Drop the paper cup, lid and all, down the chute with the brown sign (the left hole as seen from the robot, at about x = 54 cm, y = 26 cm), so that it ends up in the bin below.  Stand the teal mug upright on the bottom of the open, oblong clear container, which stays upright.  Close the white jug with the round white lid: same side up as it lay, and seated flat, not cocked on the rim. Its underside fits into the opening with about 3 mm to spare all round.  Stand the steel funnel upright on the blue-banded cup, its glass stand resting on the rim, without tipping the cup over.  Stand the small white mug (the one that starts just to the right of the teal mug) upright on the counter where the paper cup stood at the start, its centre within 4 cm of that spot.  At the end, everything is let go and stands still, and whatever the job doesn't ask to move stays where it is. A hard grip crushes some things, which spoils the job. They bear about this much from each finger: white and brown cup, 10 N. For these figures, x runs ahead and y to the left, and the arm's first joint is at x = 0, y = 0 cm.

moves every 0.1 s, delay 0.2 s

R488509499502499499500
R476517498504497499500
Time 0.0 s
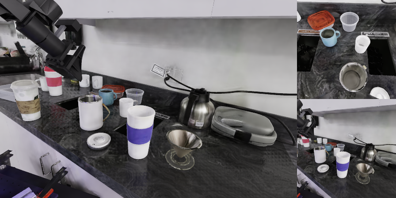C520 R434532382538566565587499451074

R474522495502497500500
R472529493501498501500
R471534494502499500500
R465540492501498501500
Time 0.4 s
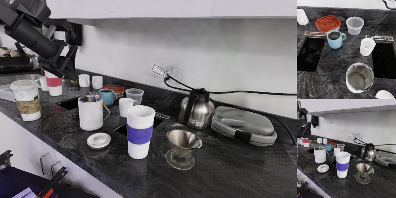C520 R428533383537559572589499455074

R475532492
R477532492501500501500
R474534493503500500500
R467540490503498500500
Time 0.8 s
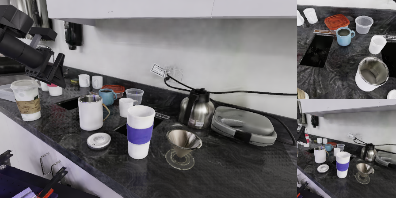C520 R418540382534554577591501460074

R477534491
R479534491501501499500
R476536492502500498500
R471541489503499498500
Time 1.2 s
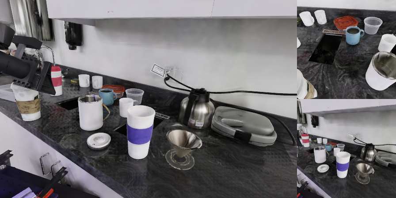C520 R408546381530548583594502465074

R481535490
R482535490501502499500
R479536491503501498500
R473541489504499497500
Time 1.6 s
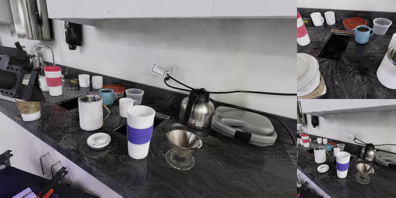C520 R397554379526540588595503470074

R484536490501501497500
R485535490501502497500
R481535492504502496500
R476540491504500496500
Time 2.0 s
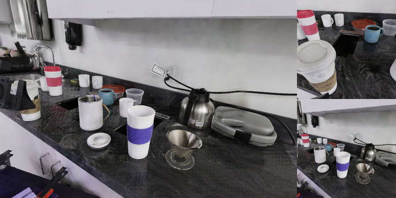C520 R387561378521533592597504476074

R487537490501502495500
R492533491501504495500
R492530493501503495500
R492531493500502494500
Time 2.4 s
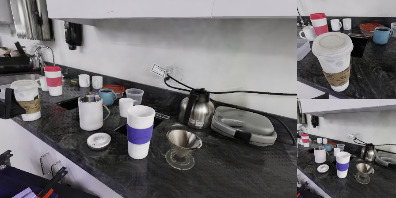C520 R377566377517522596598507481074

R496530492498502494500
R498527492498502494500
R500524493498502494500
R500523493498501495500
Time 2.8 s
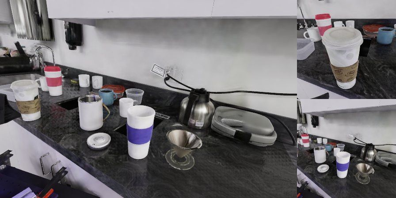C520 R372570377516518597598506482074

R501522493498501494500
R500522493498501494500
R501523493498500494500
R503521493497500494500
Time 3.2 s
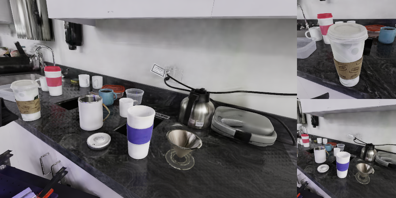C520 R369572377516516597598506482074

R506519493496501493500
R506517493496501494500
R506515494497501494500
R506515494497500495500
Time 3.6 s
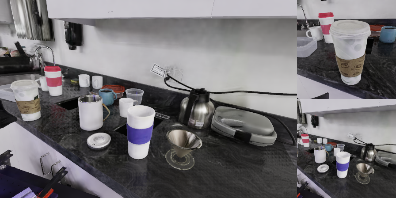C520 R368574377516516597598506483074

R506515494496500494500
R505513495497500495500
R503507497498500497500
R502505498
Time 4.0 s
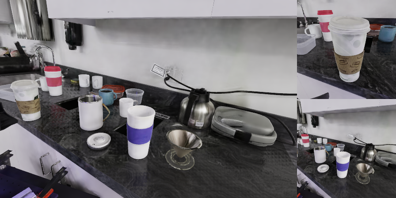C520 R369576376517516597598503482074

hold
hold
R503503514
R507504528
R505504526499499499500
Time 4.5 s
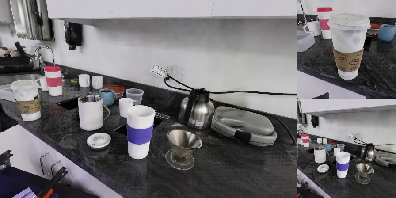C520 R370578376518517597598501482074

R501504528498496498500
R496496533501496501500
R496495535501496501500
R493492530502495502500
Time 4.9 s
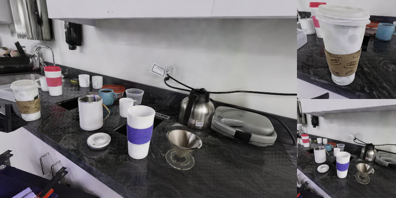C520 R374582383522519596598498478074

R493490527503495502500
R494490525503496502500
R495489524503497502500
R495489522503497503500
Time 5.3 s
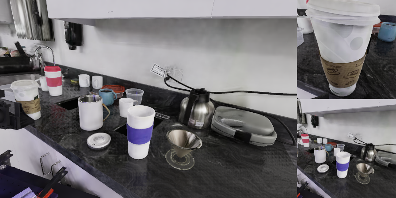C520 R375583389521520596598497479074

R496488522503498503500
R498487523504499503500
R500487525504500503500
R502488526504501504500
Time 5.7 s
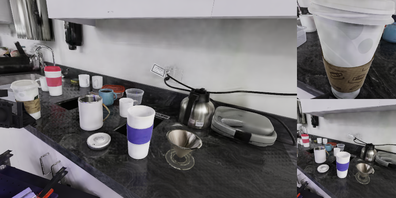C520 R374584392517520596598496483073

R500500500500500500500
R500500500500500500500
R502499495
R503499495
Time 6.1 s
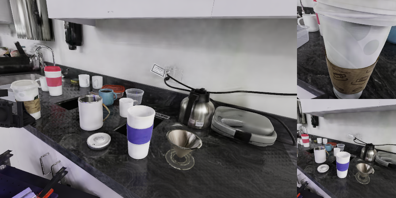C520 R373584392515520597599495485073

R503499496
R501499499
hold
hold
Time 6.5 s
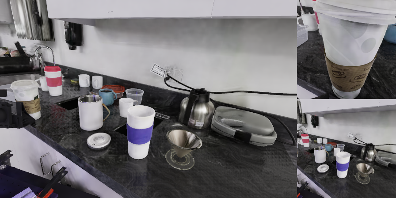C520 R373584391516520597599494484073

R500494499501501503500
R499489499502502504500
R499483500504503505500
R498480502506503507500
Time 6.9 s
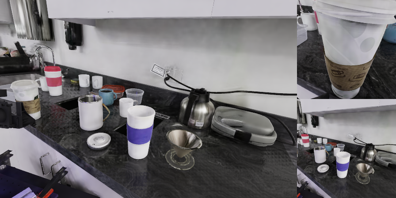C520 R374584391517521596598494484073

R498482503505503506500
R498487504504502505500
R497490505503501504500
R496489506504501504500
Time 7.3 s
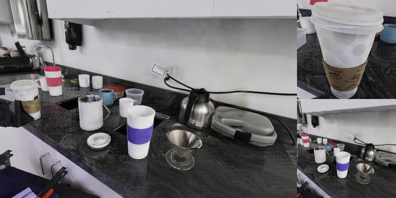C520 R375582389519520596598496481073

R496489506504500504500
R496490506503500504500
R496490506503500503500
R496490506503500503500
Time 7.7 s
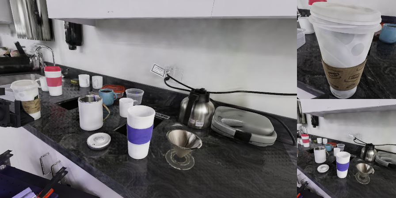C520 R375582389520520596598497481073

R497493504502500502500
R498496502
R499498501
hold
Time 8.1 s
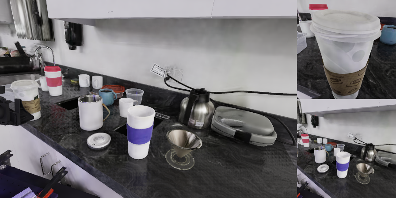C520 R374579391519518596598500480073

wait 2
R500500505
R501500511501499499500
R501502510
R502507509498498498500
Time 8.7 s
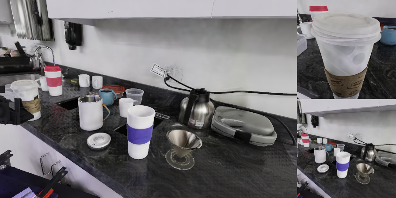C520 R373578391519517597598501480073

R502509509497498497500
R502507511498498497500
R502507510498498497500
R503508509498498497500
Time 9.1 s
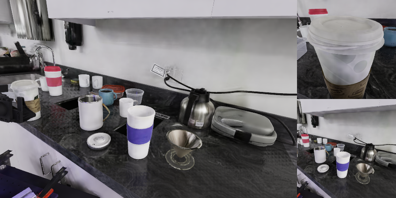C520 R373578395519516597598503480073

R503509509498498497500
R502509508497498497500
R502508505497498496500
R501506503498498497500
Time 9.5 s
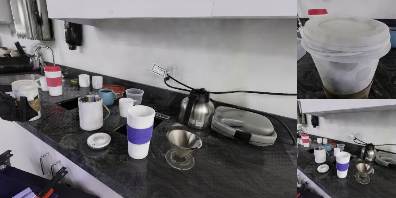C520 R374579398519515597598503480073

R502507501497499497500
R503507501497499497500
R503507501497499497500
R503508500497499497500
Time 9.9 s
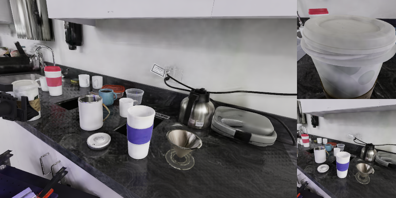C520 R373578398518515597598503481073

R502507500497499497500
R501506499498499498500
R501503499
R501502499
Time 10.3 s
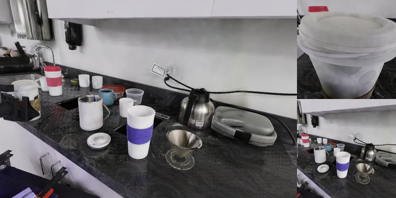C520 R374580399518517597598501482073

hold
hold
R501501499500500500496
hold
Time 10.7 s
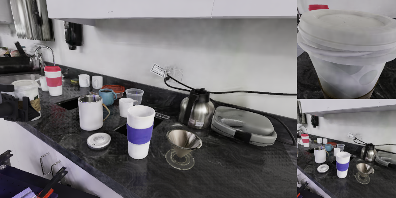C520 R374580399517517597598500482073

hold
hold
hold
hold
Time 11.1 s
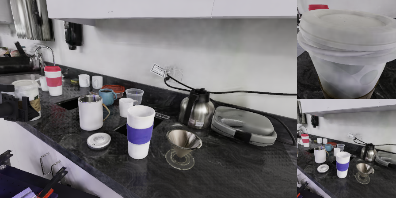C520 R374580399517517597598501482068

hold
R500502499
R500502499
R500502499
R500502499
R500501499500501500495
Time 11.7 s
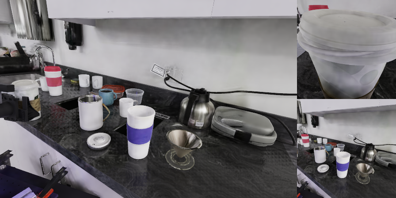C520 R374580399517517597598501482068

R500501499500501500495
R500501499500500500495
R500501499499500500508
hold
hold
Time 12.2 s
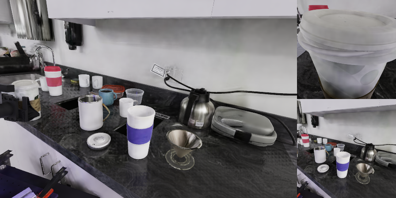C520 R374580399517517597598501482067

hold
hold
hold
hold
hold
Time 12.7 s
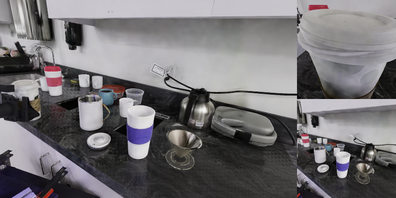C520 R374580399517517597598501482067

R500496502
R500492503
R502479508
R503465514
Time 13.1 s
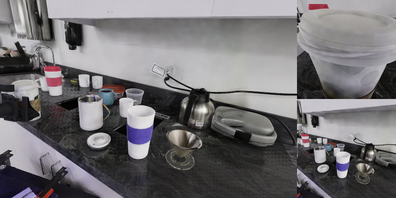C520 R374580398517518597598500482067

R509450528500502503500
R512436542499503505500
R511437550500503508500
R510446550500502509500
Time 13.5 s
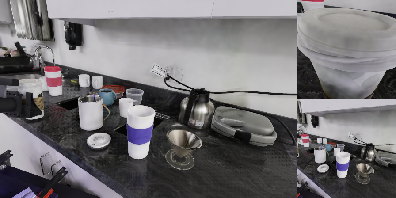C520 R378577401522530593598493479067

R509464547496502509500
R511480546493502508500
R512482548494502509500
R513481549495502508500
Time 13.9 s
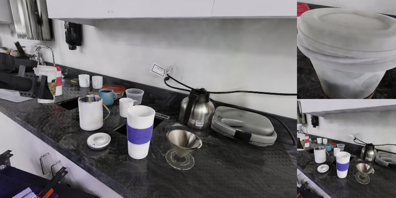C520 R385565415526543587596495474067

R514486549495503508500
R514490549495503508500
R514495548494503508500
R513505544495503507500
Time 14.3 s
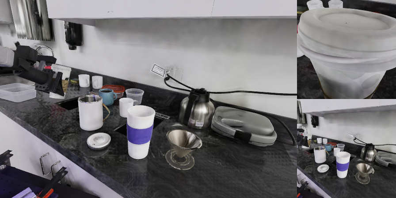C520 R391565427527555579595496470067

R511511542497503506500
R509516536497503505500
R505510528500502504500
R503508522503501503500
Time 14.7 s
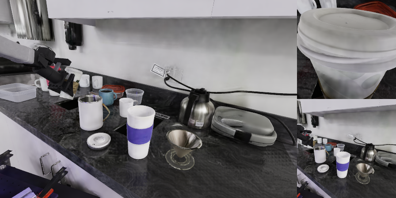C520 R396570438528565570594496466067

R502505519504500503500
R502506519505500502500
R503506518505501502500
R502505516505501502500
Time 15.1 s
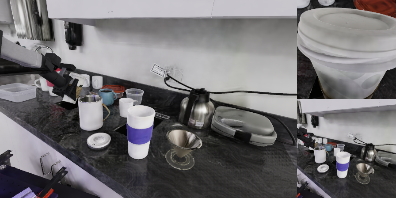C520 R397578441527569567594497466067

R502505514504501502500
R503506513503501502500
R503508512503501501500
R503507513504501501500
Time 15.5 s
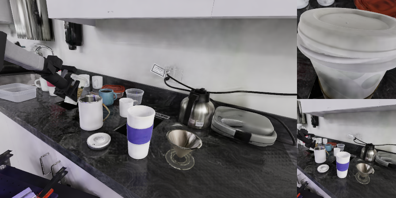C520 R397579443527568568594497466067

R502506512504500501500
R502505509
R502506507
R502505506
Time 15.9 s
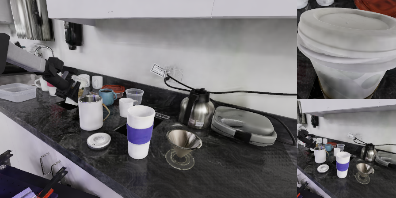C520 R397581445527567569594498465067

R502505506
R502505506
R502505504
R501503502
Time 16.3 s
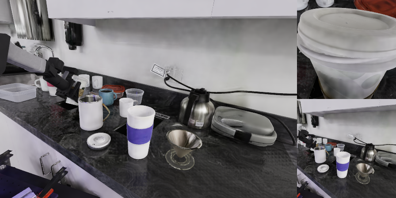C520 R398581446527567570594498465067

hold
hold
hold
hold
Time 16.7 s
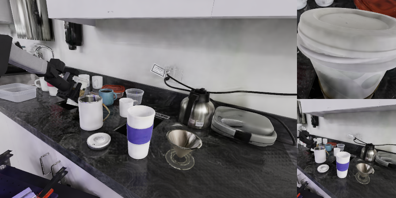C520 R398582446527567570594499465067

R500500500500500500514
R500500500500500500507
R500500500500501500505
hold
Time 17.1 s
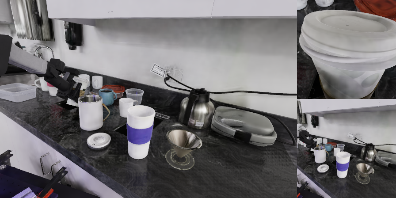C520 R398582446527567570594499465072

hold
hold
hold
hold
